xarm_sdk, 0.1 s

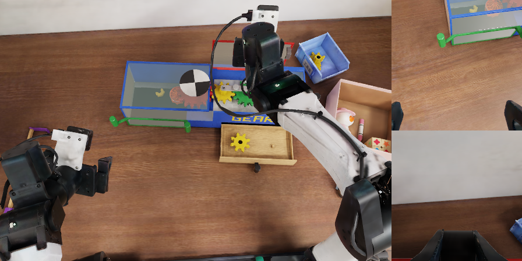R 509 -129 267, 91 -9 -40, -10 -99 0, 24. L 247 250 215, 67 -18 -72, -25 -97 1, 85. Camera 28 23 885, 37 -1 -93, -5 -100 -1
right.set_servo_cartesian([508.7, -129.2, 267.1, 179.5, -66.1, -5.4])
right.set_gripper_position(205)
left.set_servo_cartesian([246.6, 249.9, 214.7, 179.4, -43.8, -14.1])
left.set_gripper_position(721)

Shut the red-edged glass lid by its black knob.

right.set_servo_cartesian([466.5, -124.9, 258.4, 179.0, -63.3, -5.5])
right.set_gripper_position(170)
left.set_servo_cartesian([246.6, 249.9, 214.7, 179.6, -43.9, -14.3])
left.set_gripper_position(726)
